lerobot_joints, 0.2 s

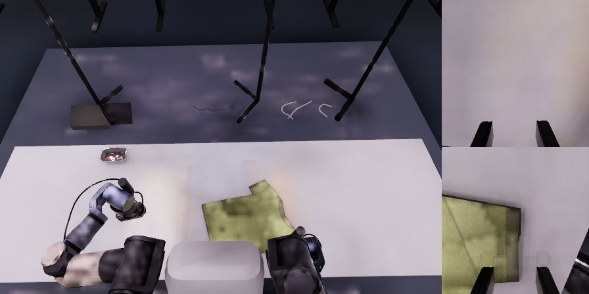R joints 22 -24 -3 -129 -26 83 -1, 84 -308 30, -1 5 -100, -99 -11 0, 37. L joints -8 71 -1 -117 64 85 48, 254 376 139, 0 0 -100, 21 -98 0, 39. Camera -122 -25 1336, 53 1 -85, -1 -100 -1
{"right_j1.pos": 21.7, "right_j2.pos": -24.0, "right_j3.pos": -3.1, "right_j4.pos": -128.7, "right_j5.pos": -26.5, "right_j6.pos": 83.2, "right_j7.pos": -0.5, "right_grip.pos": 82, "left_j1.pos": -8.2, "left_j2.pos": 71.0, "left_j3.pos": -1.4, "left_j4.pos": -117.2, "left_j5.pos": 64.2, "left_j6.pos": 84.6, "left_j7.pos": 48.5, "left_grip.pos": 86}

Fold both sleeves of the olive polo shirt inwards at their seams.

{"right_j1.pos": 21.6, "right_j2.pos": -23.9, "right_j3.pos": -2.9, "right_j4.pos": -128.0, "right_j5.pos": -26.3, "right_j6.pos": 82.6, "right_j7.pos": -0.7, "right_grip.pos": 84, "left_j1.pos": -8.2, "left_j2.pos": 71.0, "left_j3.pos": -1.4, "left_j4.pos": -117.2, "left_j5.pos": 64.2, "left_j6.pos": 84.6, "left_j7.pos": 48.5, "left_grip.pos": 86}
